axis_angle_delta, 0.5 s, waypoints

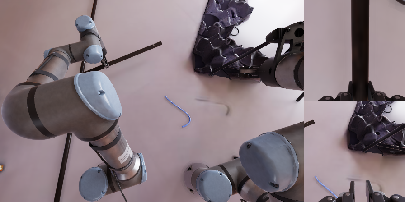R 370 -298 435, 49 -2 -87, -1 -100 1, 20. L 624 298 72, 0 0 -100, 89 45 0, 25. Camera 112 2 871, 33 1 -94, 2 -100 -1

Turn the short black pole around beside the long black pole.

right gripper: 2.0
left position: 0.0 6.4 -0.7; rotation: 0.00 -0.01 1.00 40.1; gripper: 0.0
